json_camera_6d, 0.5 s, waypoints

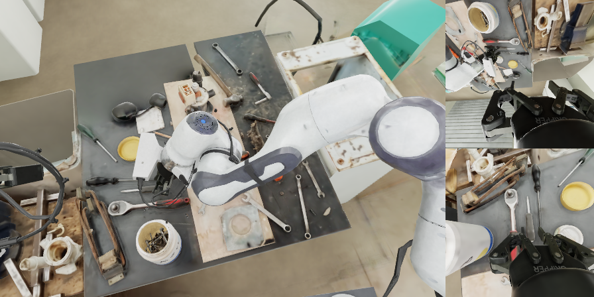R -204 113 851, -47 51 72, -1 -82 57, 41. L -375 47 496, -5 -1 100, -99 11 -5, 88. Camera 843, 0 -46 -89
{"right": {"position": [-0.204, 0.113, 0.851], "rotation": [-0.880, -0.260, -0.397, -0.013, -0.823, 0.568], "gripper": 0.041}, "left": {"position": [-0.375, 0.047, 0.496], "rotation": [0.105, 0.994, 0.019, -0.993, 0.106, -0.050], "gripper": 0.088}}

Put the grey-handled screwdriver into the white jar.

{"right": {"position": [-0.215, 0.121, 0.866], "rotation": [-0.853, -0.192, -0.486, -0.128, -0.825, 0.550], "gripper": 0.041}, "left": {"position": [-0.375, 0.047, 0.496], "rotation": [0.105, 0.994, 0.019, -0.993, 0.106, -0.050], "gripper": 0.088}}
